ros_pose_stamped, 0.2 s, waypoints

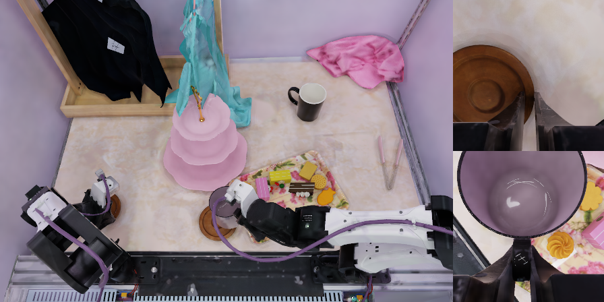R 110 -30 86, 47 61 -64, 80 -60 1, 13. L 143 357 29, 45 -44 -78, -65 -76 5, 11. Camera -180 -23 954, 50 4 -86, 1 -100 -5
right_pose: {position: {x: 0.1103, y: -0.0300, z: 0.0865}, orientation: {x: -0.810, y: -0.406, z: -0.381, w: 0.183}}
right_gripper: {position: 0.0134}
left_pose: {position: {x: 0.1430, y: 0.3568, z: 0.0288}, orientation: {x: 0.887, y: -0.321, z: 0.303, w: 0.137}}
left_gripper: {position: 0.0108}

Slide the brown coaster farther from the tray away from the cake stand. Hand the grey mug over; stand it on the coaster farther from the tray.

right_pose: {position: {x: 0.1218, y: -0.0192, z: 0.1022}, orientation: {x: -0.799, y: -0.371, z: -0.430, w: 0.200}}
right_gripper: {position: 0.0000}
left_pose: {position: {x: 0.1516, y: 0.3607, z: 0.0249}, orientation: {x: 0.879, y: -0.335, z: 0.317, w: 0.125}}
left_gripper: {position: 0.0000}
